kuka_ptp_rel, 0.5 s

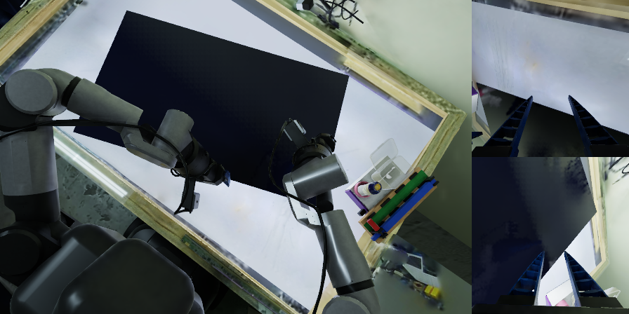R joints -108 -59 97 -88 100 -51 78, 577 -149 84, 55 8 -83, 81 -27 52, 39. L joints 75 156 85 -119 -74 -43 -3, 323 20 27, 1 -43 -90, -36 84 -41, 70. Camera 249 -66 927, 18 9 -98, 60 -80 4

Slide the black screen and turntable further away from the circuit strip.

R: PTP_REL {A1 -0.65, A2 -3.58, A3 0.01, A4 -3.84, A5 0.76, A6 -1.11, A7 6.45}
R: GRIP(40.0)
L: PTP_REL {A1 -1.51, A2 -2.40, A3 -1.01, A4 -2.20, A5 0.13, A6 -3.54, A7 0.07}
L: GRIP(70.5)
